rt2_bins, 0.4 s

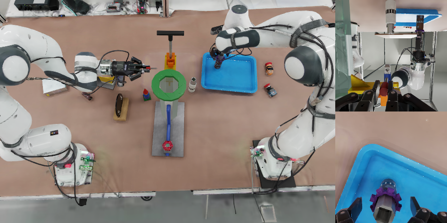R 542 -307 101, 0 1 -100, 31 -95 0, 78. L 391 112 238, -5 -100 0, 100 -5 0, 14. Camera -194 11 1120, 37 1 -93, -3 -100 -2

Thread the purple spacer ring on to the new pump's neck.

0 128 128 128 128 127 128 139 128 128 128 128 128 128 254
